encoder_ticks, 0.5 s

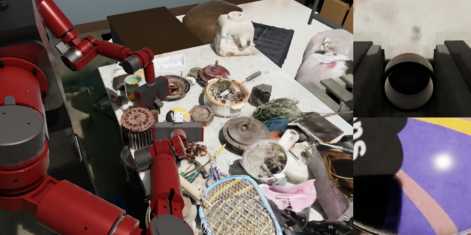R joints 165 -44 -15 114 51 -15 -158, 415 -175 169, 34 76 -55, 91 -41 0, 78. L joints -119 -114 146 -59 -13 88 11, 418 81 17, 3 -10 -99, -94 -34 0, 18. Camera 131 -800 849, 30 67 -68, 91 -41 0
3930,1551,1873,3340,2623,1873,245,78,697,749,3706,1379,1905,3053,2172,18

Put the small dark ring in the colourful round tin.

3930,1551,1873,3340,2623,1873,245,75,687,751,3703,1334,1896,3101,2164,15
